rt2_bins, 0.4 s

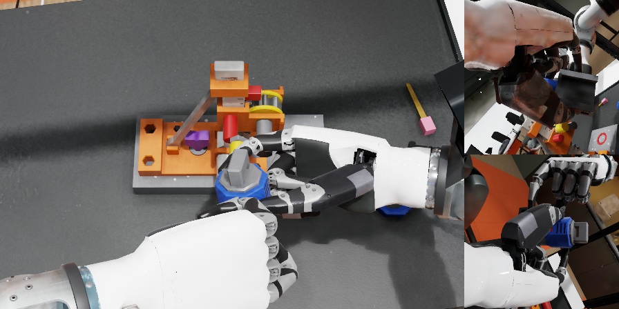R 286 -2 235, -32 90 28, 79 42 -44, 52, tips 11 72 185, 0 139 184, -11 82 116, -28 85 117, -46 87 119. L 240 7 213, 52 -33 -79, 28 94 -21, 51, tips 6 -68 187, -4 -137 182, -16 -83 118, -33 -83 117, -51 -87 118. Camera 94 36 769, 39 -5 -92, -14 -99 0

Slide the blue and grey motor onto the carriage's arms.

0 128 128 128 128 128 128 231 128 130 128 128 124 128 128 128 128 128 128 128 128 128 128 128 128 128 128 128 128 253 128 128 128 128 128 128 128 128 128 128 128 128 128 128 128
